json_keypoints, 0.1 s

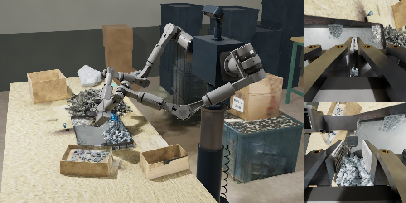R 607 -34 115, 38 70 -61, 26 -71 -65, 30. L 653 -3 112, 27 -71 -66, -27 -71 65, 1. Camera 942 1674 845, -32 -88 -34, -94 35 0
{"right": {"points": [561.1, -117.7, 187.6, 600.6, -16.4, 131.0, 613.7, -52.1, 98.4]}, "left": {"points": [621.1, 82.2, 190.8, 650.2, -9.9, 118.8, 655.7, 4.8, 105.3]}}

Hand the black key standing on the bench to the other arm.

{"right": {"points": [538.5, -154.7, 202.6, 574.9, -59.5, 135.1, 586.8, -94.9, 107.6]}, "left": {"points": [605.7, 105.4, 202.5, 634.2, 15.0, 128.4, 639.2, 29.4, 115.4]}}
